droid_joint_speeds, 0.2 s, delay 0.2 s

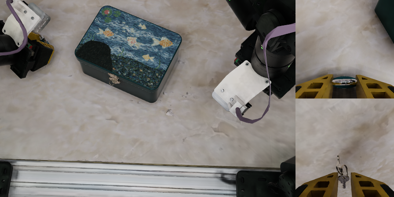R joints 30 70 49 -66 11 -105, 184 -240 103, 14 -15 -98, 71 70 -1, 12. L joints -13 83 18 17 23 20, 279 181 19, 53 -50 -69, -66 -75 3, 23. Camera -104 -49 709, 37 1 -93, 4 -100 0

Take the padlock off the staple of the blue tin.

[0.00, 0.00, 0.00, 0.00, 0.00, 0.00, 1.00, 0.01, 0.03, -0.01, 0.05, 0.03, 0.01, 1.00]
